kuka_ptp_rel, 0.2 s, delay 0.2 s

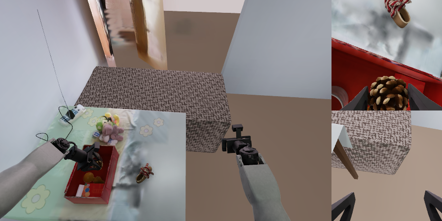R joints 7 -8 0 95 0 -38 0, 584 -286 234, 76 -7 -65, 2 -99 14, 89. L joints 20 56 -48 -67 18 7 64, 473 411 166, -4 -56 -83, -91 -32 27, 49. Torso joints -47. Base. Camera 159 62 995, 63 0 -78, 1 -100 0

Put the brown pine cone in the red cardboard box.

L: PTP_REL {A1 0.27, A2 -2.02, A3 -0.62, A4 2.16, A5 -0.60, A6 -1.25, A7 -0.18}
L: GRIP(43.3)
